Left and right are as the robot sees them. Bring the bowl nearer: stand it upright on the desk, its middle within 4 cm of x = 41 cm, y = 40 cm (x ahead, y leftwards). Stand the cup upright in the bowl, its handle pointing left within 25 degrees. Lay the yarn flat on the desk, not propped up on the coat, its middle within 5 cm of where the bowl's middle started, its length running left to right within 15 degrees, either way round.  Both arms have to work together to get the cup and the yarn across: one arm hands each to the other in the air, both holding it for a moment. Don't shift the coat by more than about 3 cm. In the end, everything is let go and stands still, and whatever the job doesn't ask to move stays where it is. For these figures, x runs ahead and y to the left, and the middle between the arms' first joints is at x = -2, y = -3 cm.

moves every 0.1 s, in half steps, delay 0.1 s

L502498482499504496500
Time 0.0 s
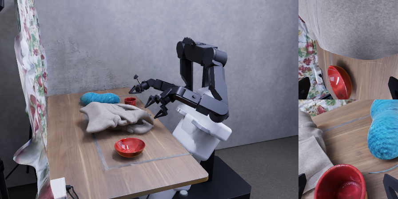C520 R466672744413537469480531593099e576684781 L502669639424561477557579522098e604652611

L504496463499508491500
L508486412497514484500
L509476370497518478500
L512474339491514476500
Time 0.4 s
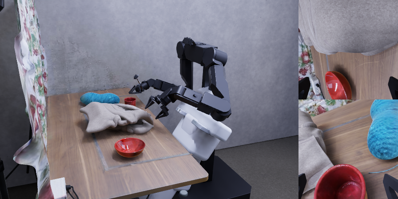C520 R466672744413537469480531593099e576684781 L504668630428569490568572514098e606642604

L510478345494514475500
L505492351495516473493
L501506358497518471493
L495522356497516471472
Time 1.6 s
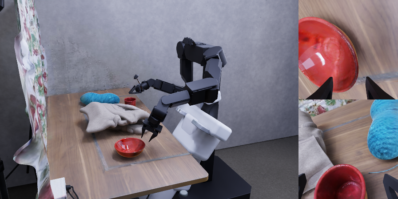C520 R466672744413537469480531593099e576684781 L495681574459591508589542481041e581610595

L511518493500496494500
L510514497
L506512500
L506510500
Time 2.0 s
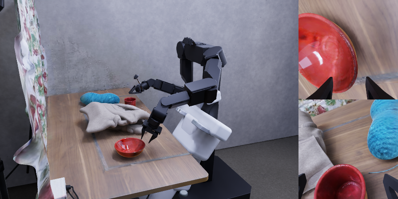C520 R466672744413537469480531593099e576684781 L495682573460591508589541483041e580611595

L506510500
L504508499
L504506499
L502504501
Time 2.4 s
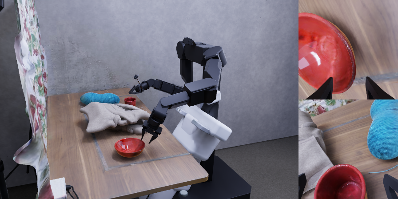C520 R466672744413537469480531593099e576684781 L496683573461592507590540483041e580611595

L502504501
hold
hold
hold
hold
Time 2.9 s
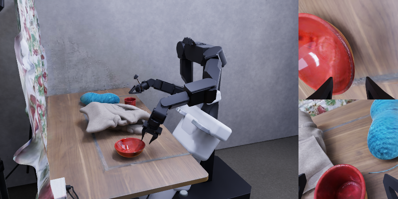C520 R466672744413537469480531593099e576684781 L496683573461592507590540483041e579611596

hold
L501506498
L499510496
L501512496
L499512497
L497512497
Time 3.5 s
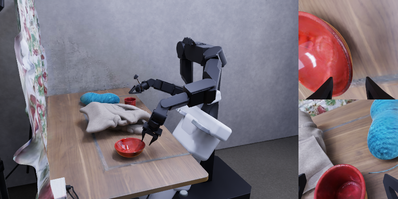C520 R466672744413537469480531593099e576684781 L496685572461592507590539483041e579612596

L499510497
L501512498
L499512496
L499512497
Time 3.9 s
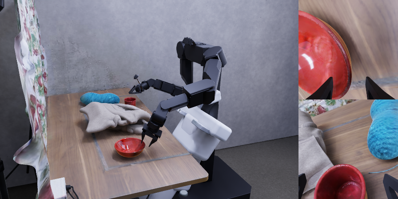C520 R466672744413537469480531593099e576684781 L496687572461592507590540483041e577613597

L496512501
L494512500
L496510501
L497510501
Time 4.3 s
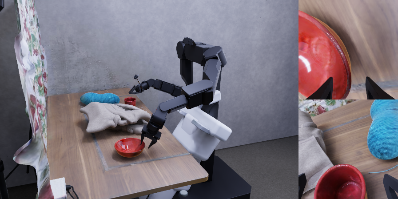C520 R466672744413537469480531593099e576684781 L495689572461592507590539483041e576614597

L496512499
L496510499
L496512501
L496512501
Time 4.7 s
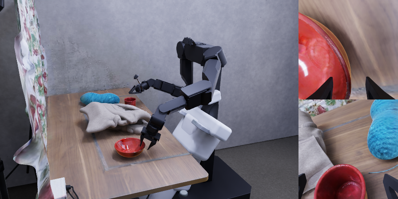C520 R466672744413537469480531593099e576684781 L494691572461592507590539483041e574615598

L497512501
L497512501
L496512499
L496510499
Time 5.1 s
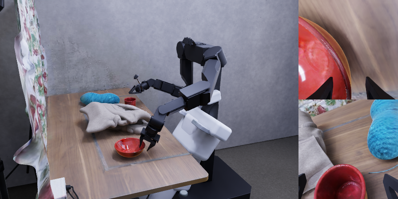C520 R466672744413537469480531593099e576684781 L493694572461592507590540483040e573616599

L498506499
hold
L501498498499500502460
L501498498499500502460
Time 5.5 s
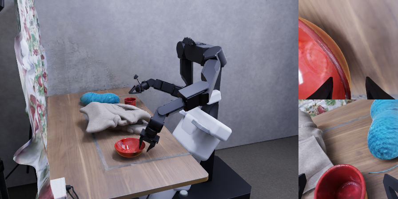C520 R466672744413537469480531593099e576684781 L493695572461592507590539483033e572617600

L500498500502500501474
L500498500502500501492
L503498499500500500492
L503500499500500500492
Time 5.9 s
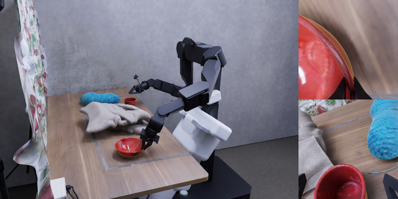C520 R466672744413537469480531593099e576684781 L492695572461592507590540483008e572616600

L503500499
L500500500
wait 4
L503484497
L506468494
L525444490
L536424489
L565432514497502508493
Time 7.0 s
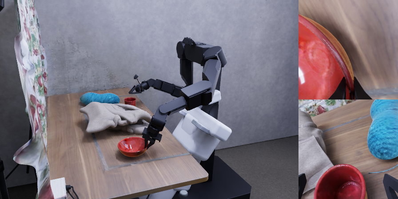C520 R466672744413537469480531593099e576684781 L498692572465593508592536484008e578614597

L587454541497502508493
L613482569502508505493
L620496576501508503493
L613488571501508504493
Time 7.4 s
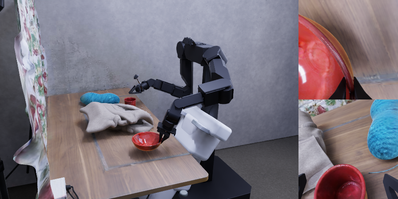C520 R466672744413537469480531593099e576684781 L518687578463593506592537486008e601609591

L608482565500506506493
L585494549498504506493
L561506536499506502493
L522518522
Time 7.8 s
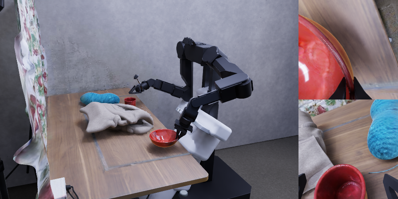C520 R466672744413537469480531593099e576684781 L541689588463593506591538484008e620603591

L505528517
L499524504
L498520506
L494510500
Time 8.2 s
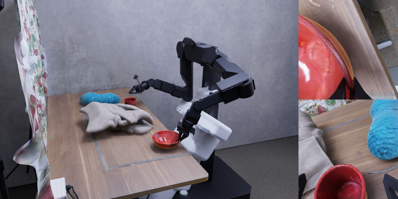C520 R466672744413537469480531593099e576684781 L543694592462592508590539483008e621603591

L494502494
L491498495
L491496497
L491496497
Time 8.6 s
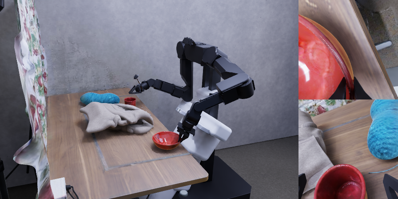C520 R466672744413537469480531593099e576684781 L543694591462592508591539483008e621603591

L491496497
L492498497
L494498498
L496498499
L496498499
L498498499
L498498499
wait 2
R484498503508502494500 L501498498500500500528
R470498507517506487500 L501498498500500500528
R435484509530510481500 L505482498498500499522
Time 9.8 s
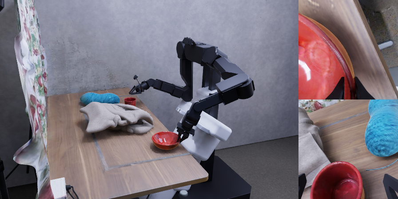C520 R464674745414545474484526595099e570684780 L542694591461592508590540483030e621603591

R414482510540512471500e351482497 L510468497498500499505
R398482513544514471500e332468501 L516430497
R399488516548514470500 L520398496
R407504512547514463500 L487380512502496505500
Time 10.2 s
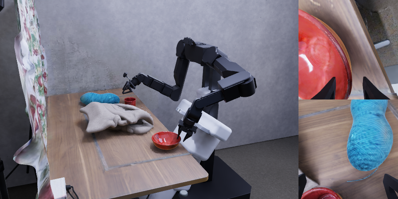C520 R450671749424565496497502600099e548680778 L545687590463593507591538484033e623600591

R409510511547514461500 L455382533508490507500
R408512521549516462500 L419388561513492511500
R412518522549516462500 L407390571515492512500
R414524521550516460500e401420451 L403390570514492513500
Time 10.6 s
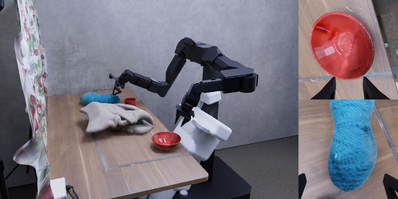C520 R433671751443578527504470595099e523668773 L539666595462592509592539496033e625596591

R418526522549516458500e406408442 L405390564513490511500
R444530508530514464500 L413396561512486508500
R464528494523508472500 L408400557511484510500
R487524495514504484500 L419416561510486508506e427470496
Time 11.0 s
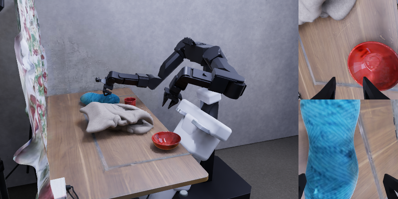C520 R418672757466575556504442581099e505652765 L519642612455588515589544510033e611602590

R501520492506500489500 L429430569511486504506e431458497
R503506491e508506477 L439448585508490501518
R501500490e511508474 L435456600508492503515
R505508480492500497500 L441462621512496502523
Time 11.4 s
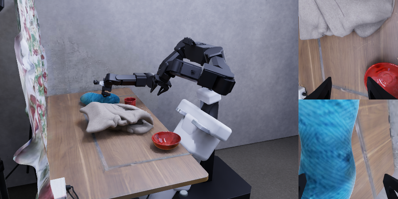C520 R417674758469574560502438578099e503649763 L507631624451586515586545525048e598598590

R500500489 L444464631509496503516
R499500496 L447468634509496503523
L449470639509498503516
L450468637509500503523
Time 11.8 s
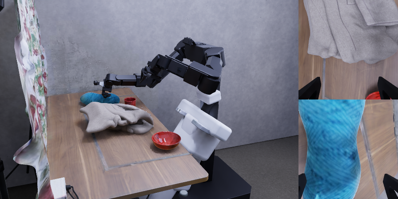C520 R418675756469575558502439579099e504650761 L492624649447583517581544539079e577598595

R499500496e510506478 L451468635509498503516
Re510506476 L464474602506498502514
R505506493 L478482575503504503507e448466526
L491492531501502503505e482464509
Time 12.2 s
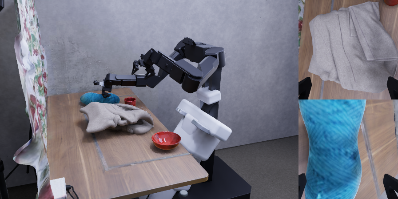C520 R418674755470576558502440580099e505650759 L484619669445581521579542544096e562599602

R498498506 L503494503
R500498506 L506500502
R500498506 L506500500
R501500504 L506500502
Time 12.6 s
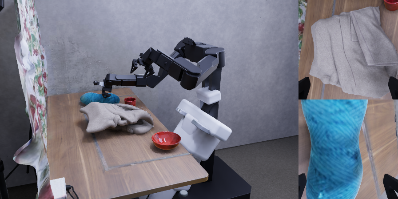C520 R418675755470576558502440580099e505650758 L483618671445581521579543544098e560595603

L506500500
L504500499
hold
hold
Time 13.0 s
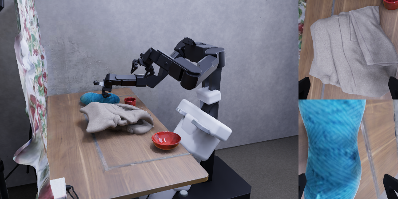C520 R418675756470576558502440580099e505650758 L483619671445581520579543543098e560595603

hold
hold
hold
hold
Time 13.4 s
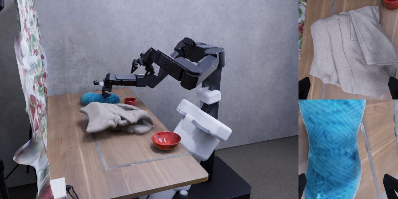C520 R418674756469576558502440580099e505650758 L483618671445581520579543543098e560595603

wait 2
R496512501
R493524502499500497500
R491554507496500492500
R485568514494500492500
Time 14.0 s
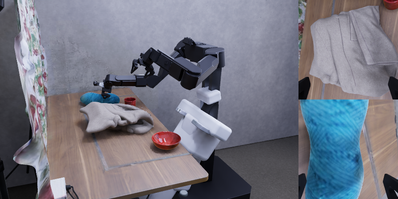C520 R416677756468575557502440580099e505650758 L483618671445581520579543543098e560595603

R486568527497502490500
R488560540501502492500
R488550553501504492500
R490542554500506494500
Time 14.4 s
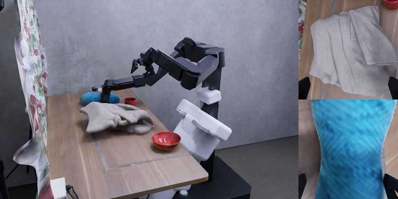C520 R413688756468577555499442581099e502646759 L483618671445581520579543543098e560595603

R497536539500504494500
R503532529501502492500
R505522521500504494500
R505516521500504494500
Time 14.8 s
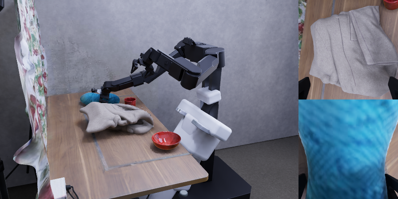C520 R411691761469577556500441581099e499642761 L483618671445581520579543543098e560595603

R506516519
R506514519
R506512519499504496460
R506512519499504496460
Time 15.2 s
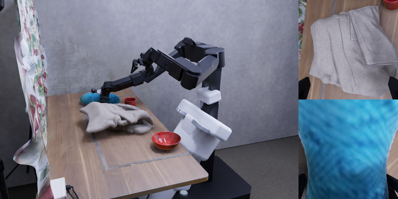C520 R411692761469577556500441581094e498641761 L483618671445581520579543543098e560595603

R506512513499502496460
R507512511499500497460
R506512508499500497460
R506510508
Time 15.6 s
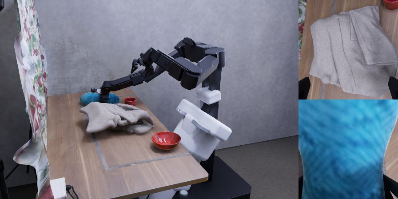C520 R410691762470578555500442581089e497640762 L483618671445581520579543543098e560595603

R506510506
R506510506
R506510506
R505510504
